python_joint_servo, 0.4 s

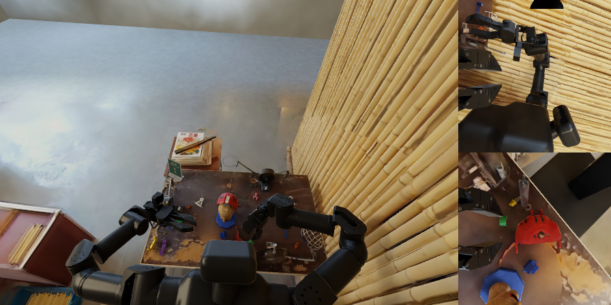R joints -90 -56 108 -122 -9 18 67, 346 -118 107, -13 17 -98, 70 72 3, 49. L joints -26 73 -46 -104 79 -2 -85, 288 159 313, -33 -93 16, -89 36 28, 25. Camera -99 -3 1261, 66 1 -75, 5 -100 2
right.servo_j([-1.570, -0.972, 1.882, -2.123, -0.159, 0.316, 1.176])
right.gripper.move(0.049)
left.servo_j([-0.446, 1.266, -0.807, -1.816, 1.376, -0.040, -1.480])
left.gripper.move(0.025)

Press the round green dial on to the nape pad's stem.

right.servo_j([-1.521, -0.992, 1.903, -2.091, -0.158, 0.291, 1.138])
left.gripper.move(0.026)
